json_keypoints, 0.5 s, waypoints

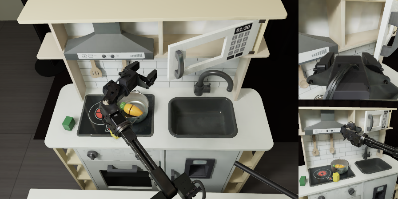R 322 43 292, 80 -59 -9, -59 -81 2, 51. Camera -200 12 830, 61 3 -79, -2 -100 -5
{"arm": {"points": [225.5, 113.7, 302.5, 342.5, 71.1, 290.8, 300.8, 14.3, 292.5]}}

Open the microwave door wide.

{"arm": {"points": [216.9, 72.3, 299.2, 332.7, 25.6, 289.7, 288.4, -30.2, 290.9]}}
